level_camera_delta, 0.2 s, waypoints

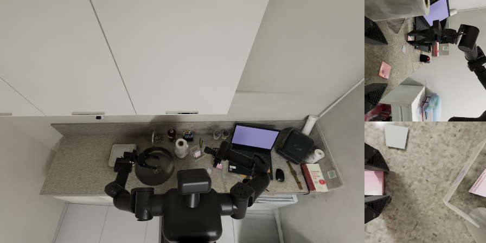R 276 1447 495, -1 100 1, 46 0 89, 41. L -197 1300 444, 97 17 -20, -20 0 -98, 64. Camera 1460, -1 84 54, 100 1 0

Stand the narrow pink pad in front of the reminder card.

R499484500500500500485 L500500500500500500501
